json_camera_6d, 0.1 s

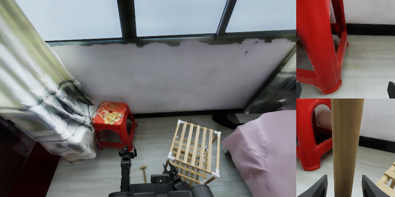R 148 533 1085, -41 -58 71, 91 -32 26, 40. L -169 430 1170, -1 -40 92, 100 -6 -1, 99. Camera 1528, -1 -69 -73
{"right": {"position": [0.148, 0.533, 1.085], "rotation": [-0.076, -0.748, -0.659, 0.911, -0.321, 0.259], "gripper": 0.040}, "left": {"position": [-0.169, 0.430, 1.170], "rotation": [-0.062, -0.914, -0.402, 0.998, -0.062, -0.013], "gripper": 0.099}}

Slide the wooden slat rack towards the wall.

{"right": {"position": [0.146, 0.532, 1.090], "rotation": [-0.062, -0.751, -0.657, 0.915, -0.307, 0.263], "gripper": 0.039}, "left": {"position": [-0.169, 0.430, 1.170], "rotation": [-0.062, -0.914, -0.402, 0.998, -0.062, -0.013], "gripper": 0.099}}
